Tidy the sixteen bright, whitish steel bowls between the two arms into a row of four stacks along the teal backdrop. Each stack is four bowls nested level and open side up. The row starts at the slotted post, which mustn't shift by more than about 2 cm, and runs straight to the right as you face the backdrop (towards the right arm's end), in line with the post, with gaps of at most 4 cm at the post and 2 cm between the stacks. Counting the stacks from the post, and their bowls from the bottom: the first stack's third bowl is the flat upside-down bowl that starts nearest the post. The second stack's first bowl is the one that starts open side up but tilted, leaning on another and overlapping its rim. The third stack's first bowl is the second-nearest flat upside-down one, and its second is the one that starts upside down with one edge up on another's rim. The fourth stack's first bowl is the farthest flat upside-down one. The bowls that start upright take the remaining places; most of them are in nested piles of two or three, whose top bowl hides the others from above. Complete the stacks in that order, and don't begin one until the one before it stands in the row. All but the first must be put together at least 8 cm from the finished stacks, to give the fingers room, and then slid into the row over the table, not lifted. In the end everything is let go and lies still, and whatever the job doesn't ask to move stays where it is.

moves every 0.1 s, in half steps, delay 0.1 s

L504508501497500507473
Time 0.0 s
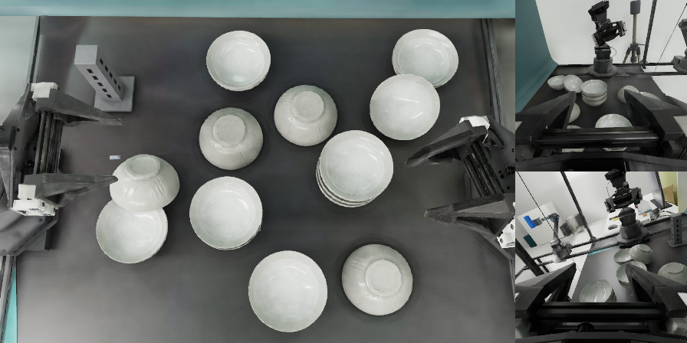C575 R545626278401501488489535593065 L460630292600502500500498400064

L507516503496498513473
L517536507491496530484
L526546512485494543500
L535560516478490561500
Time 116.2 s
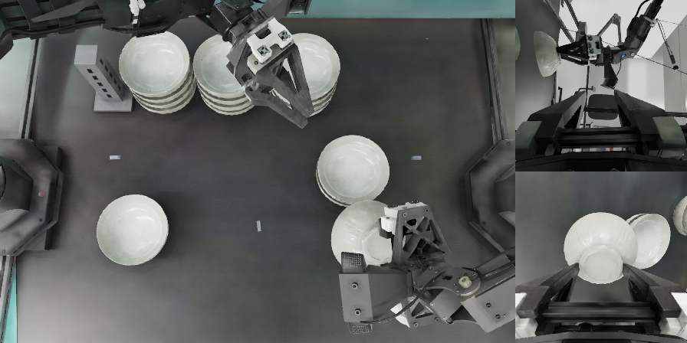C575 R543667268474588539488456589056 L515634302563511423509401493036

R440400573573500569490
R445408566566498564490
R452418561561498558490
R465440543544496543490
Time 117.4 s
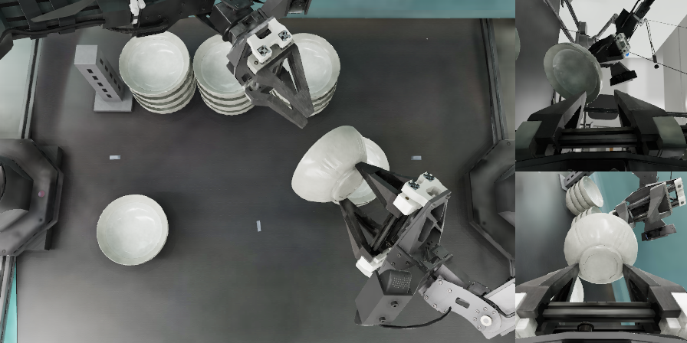C575 R529646285438529573523418552056 L515634302563511423509401493036

R499496504
hold
hold
hold
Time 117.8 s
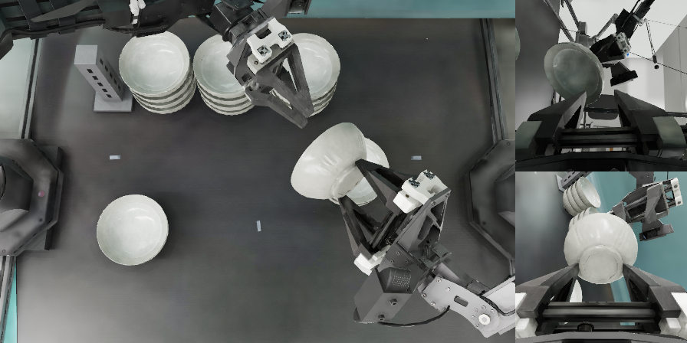C575 R529646286438528573524418551056 L515634302563511423509401493036

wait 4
L505502493
L510500486500500498500
L523502470
L534504451499502496500
L534506451
L528508463
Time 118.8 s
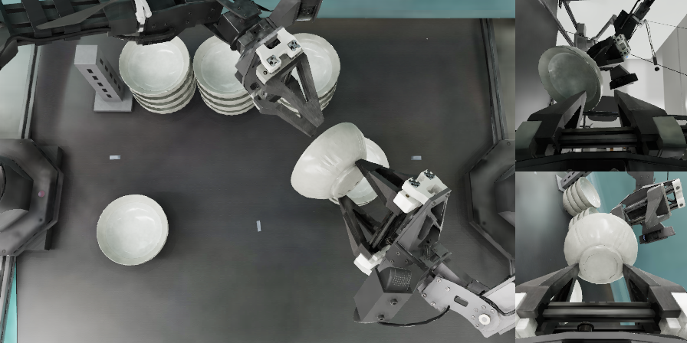C575 R529646286438528573524418551056 L519634297563510423508401493036

L515506481
L509504494
L504504497
L504504499
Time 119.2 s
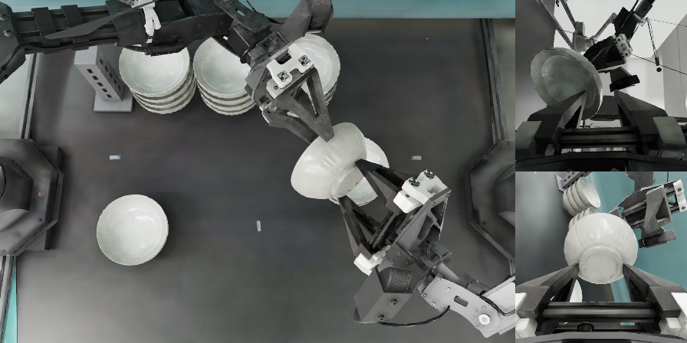C575 R529646286438528573524418551056 L521635294563510423507400493036

L504504499
L504502497
L502502498500500500463
L502502498500500500463
L499502496500500500477
L500502498500500500491
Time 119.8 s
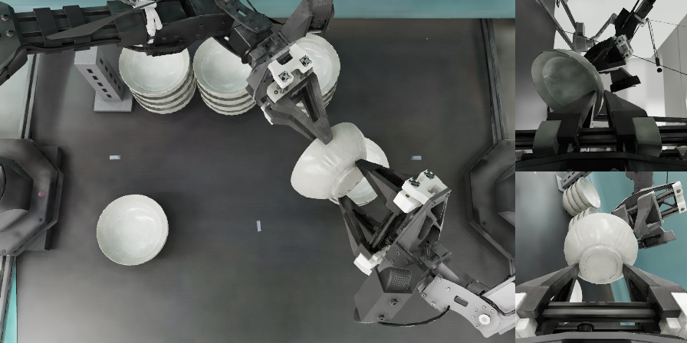C575 R529646286438528573524418551056 L521635294563510423507400493009

R500500500500500498514 L500500498500500500491
R500500500500500498509 L500500498500500500491
R508496490500500500507 L491500506502502500491
R517492479 L484500515506502499492
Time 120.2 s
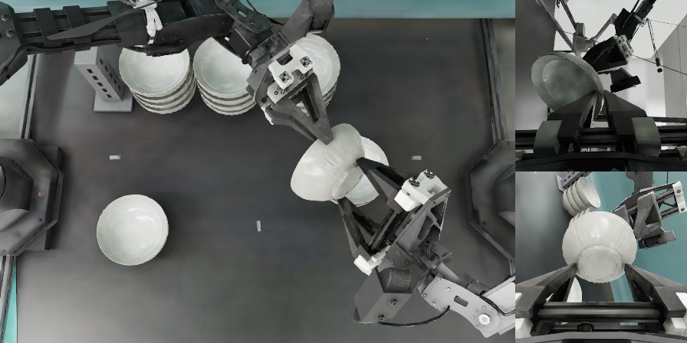C575 R529646286438528574524418551063 L522635294563510423507401493008

R540488473482506489500 L482502515529510491492
R558482470464512480500 L486506511548516486492
R566482484440516470500 L497500496567524476492
R567486499425518464500 L507500483578530472492
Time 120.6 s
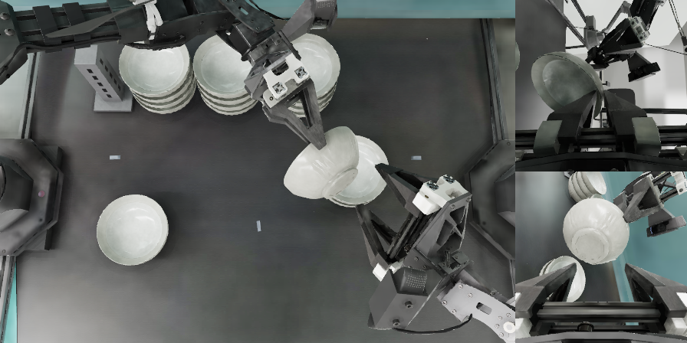C575 R535645283443537573521420557064 L520638294559519421503402479008

R563490511415516468500 L515502467584534469492
R560490518410516473500 L518506454584538469492
R559492522410516483500 L522518453582540472492
R556490521410516493500 L527530459582540472492
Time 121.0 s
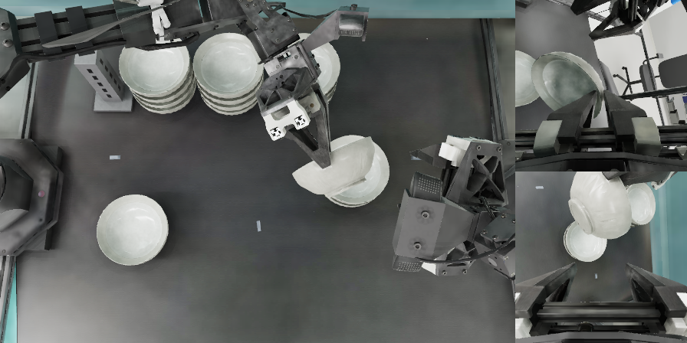C575 R548643285465581546514456589064 L522641288547550427475428435008

R550490518418518508474 L528544461583540473492
R545492515426518517474 L530550462581542476492
R539498512441518522484 L530556462579546478492
R530498511450520525500 L532562462579548478492
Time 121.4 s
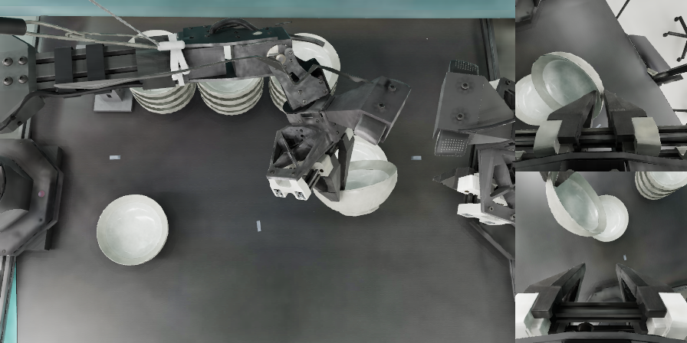C575 R558640290464593509525501597039 L526650280538575447447471420008

R519500503465514520500 L532568464580548480492
R508502499478510516500 L532568464578550480492
R501504494487502508500 L534568464576552483492
R497506492492498503500 L535570468574554483492
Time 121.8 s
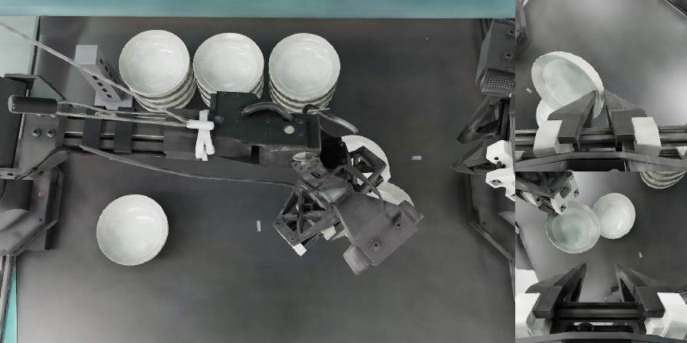C575 R562639292454589496533521592038 L531664272533591474422512439008

R493504495 L534564472569550486492
R493506495 L530556476561544487492
R493506495 L526534485543530489492
R493504497 L522516496531520491492
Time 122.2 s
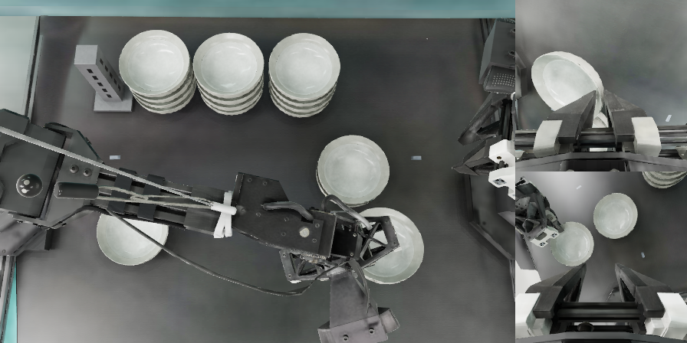C575 R562638291453588494533523592038 L535677265534594499409532475008

R493504497 L518498509517508491492
R496504499 L515488516507500493492
R498502498 L515482514503498493492
L513482514503496493492
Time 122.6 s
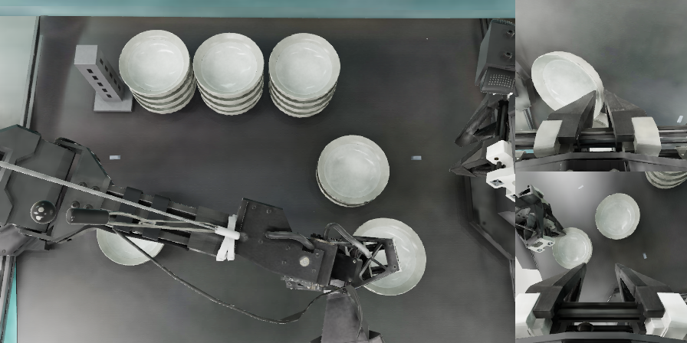C575 R561639291453588493532524592038 L536680264535593505408536485008

L511484514501496494492
L511484516501496494492
L506486511
L506486511
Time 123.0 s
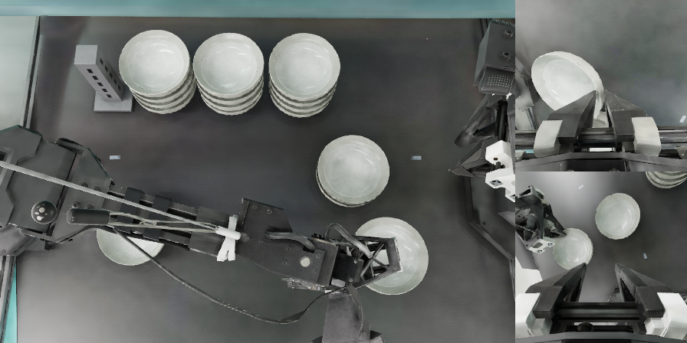C575 R561639291453588493532524592038 L537679264536593506408537486008

L504488510
L503488508
L503486506
L500490498
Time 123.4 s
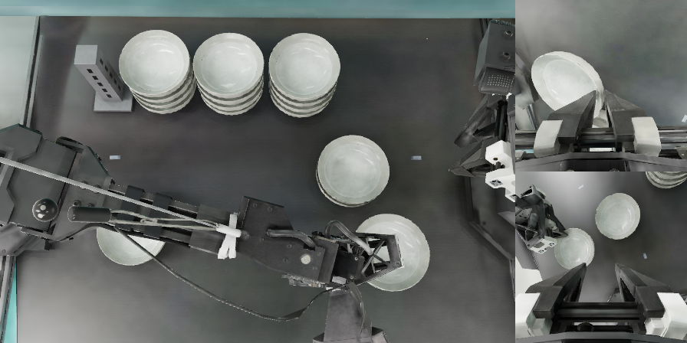C575 R561639291453588493532524592038 L537679265537593506409537485008

L500490500
L500492498
L500496500
hold
